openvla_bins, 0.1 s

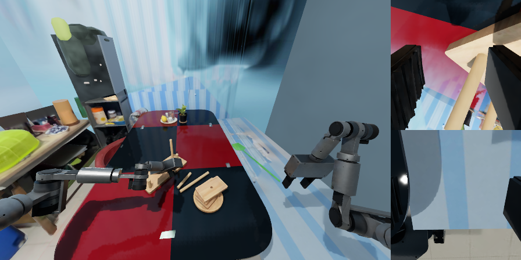R 437 238 576, -2 82 58, 100 1 2, 72. L -107 217 779, 34 25 91, -90 35 24, 42. Base. Camera 652, 1 -87 -50

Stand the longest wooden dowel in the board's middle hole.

128 128 128 128 128 128 254 137 127 124 112 122 94 147 128 128 128
